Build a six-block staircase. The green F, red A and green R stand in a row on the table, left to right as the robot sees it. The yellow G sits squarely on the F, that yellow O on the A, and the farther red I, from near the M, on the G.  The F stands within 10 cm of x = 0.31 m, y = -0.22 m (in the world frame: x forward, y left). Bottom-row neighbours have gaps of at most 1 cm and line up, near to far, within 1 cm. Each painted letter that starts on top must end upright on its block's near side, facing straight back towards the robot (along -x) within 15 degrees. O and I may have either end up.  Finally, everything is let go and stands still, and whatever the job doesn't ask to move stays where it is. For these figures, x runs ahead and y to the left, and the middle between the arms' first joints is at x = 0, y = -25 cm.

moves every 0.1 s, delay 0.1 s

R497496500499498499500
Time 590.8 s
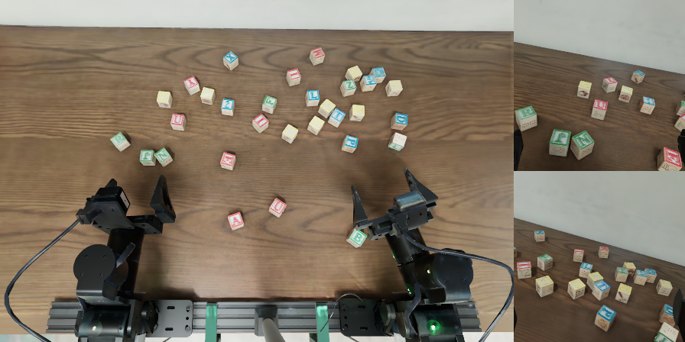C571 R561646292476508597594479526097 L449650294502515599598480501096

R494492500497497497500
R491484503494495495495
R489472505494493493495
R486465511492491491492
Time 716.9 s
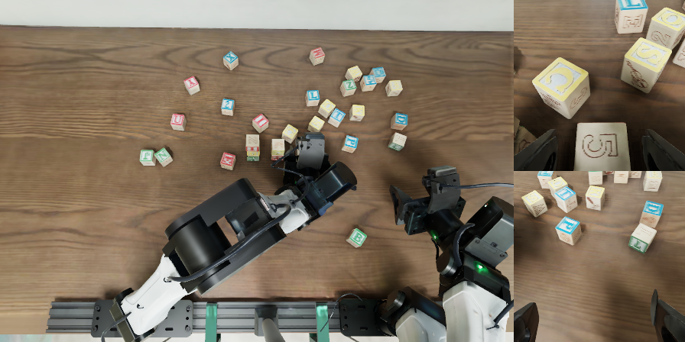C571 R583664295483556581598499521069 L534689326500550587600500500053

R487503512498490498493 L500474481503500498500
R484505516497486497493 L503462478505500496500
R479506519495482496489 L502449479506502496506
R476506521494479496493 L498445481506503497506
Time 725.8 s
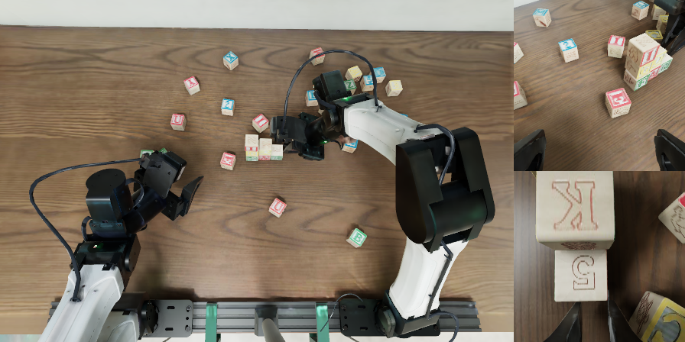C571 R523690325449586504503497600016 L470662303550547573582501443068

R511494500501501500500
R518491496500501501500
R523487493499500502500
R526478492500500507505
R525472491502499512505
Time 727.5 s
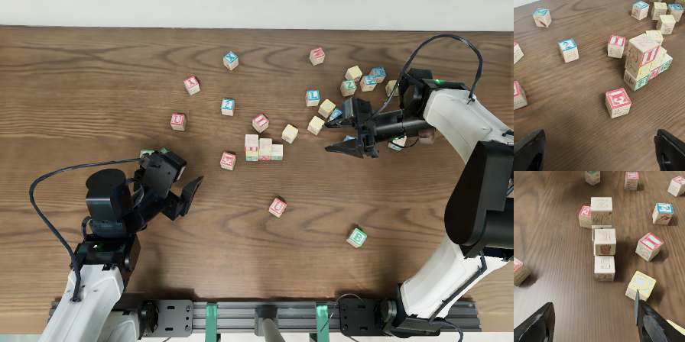C571 R541662320413549503502499600049 L470662303550547573582501443068

R502504499
R501504498
R501504498
R502504498
R502504498
R502504498
R502504498
R502504498
R501505498
R500505498
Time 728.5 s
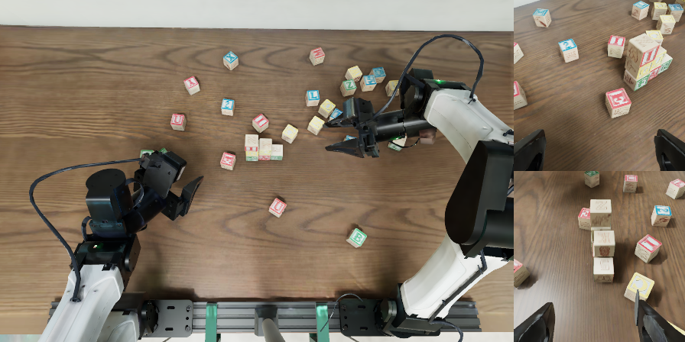C571 R541662320412548503502498600049 L470662303550547573582501443068

R500505497
R500505497
R500505497
R500505497
R500505497
R500505497
R500505497
R500505497
R501505497
R501504498
R501503498
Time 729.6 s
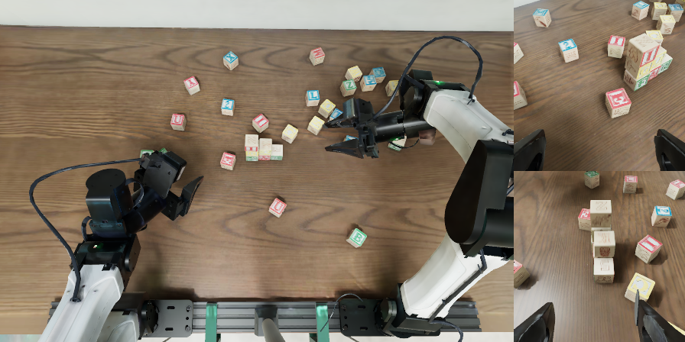C571 R541662320412548503503498600049 L470662303550547573582501443068

R500503498
R500503498
R500503498
R500503498
R500503498
R500503498
R500502499
hold
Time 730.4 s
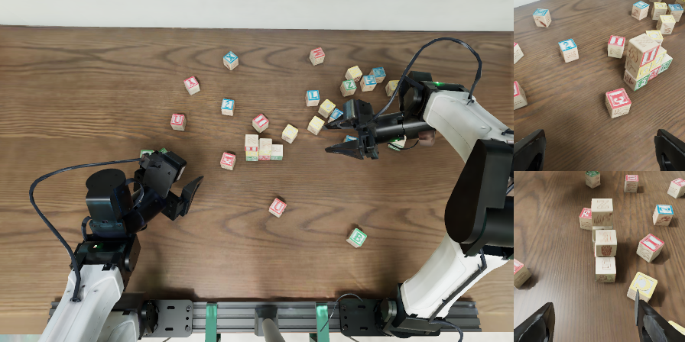C571 R541663320412547503503500600049 L470662303550547573582501443068

hold
hold
hold
hold
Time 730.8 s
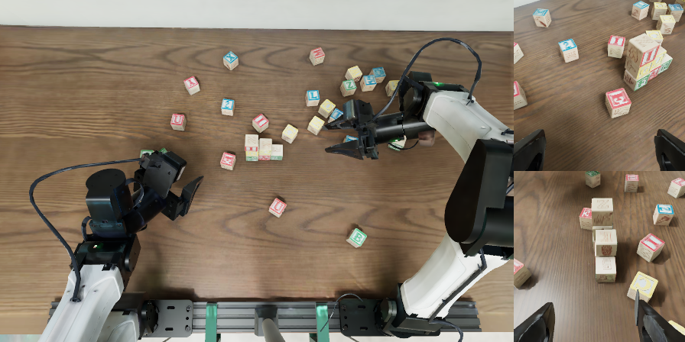C571 R541663320412547503503500600049 L470662303550547573582501443068

done
